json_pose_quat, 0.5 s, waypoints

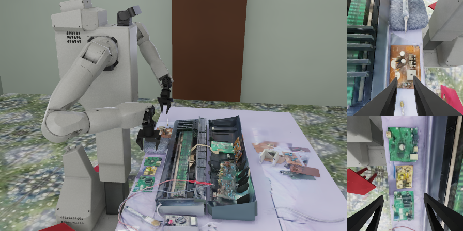R 250 -240 132, -1 18 -98, 100 0 -1, 71. L 256 317 128, 0 -61 -79, -100 0 0, 28. Camera 534 -1816 891, -10 93 -34, 99 10 0
{"right": {"position": [0.250, -0.240, 0.132], "rotation": [0.065, -0.705, -0.704, -0.060], "gripper": 0.071}, "left": {"position": [0.256, 0.317, 0.128], "rotation": [0.231, 0.669, -0.669, 0.228], "gripper": 0.028}}

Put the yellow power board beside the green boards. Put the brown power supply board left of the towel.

{"done": true}
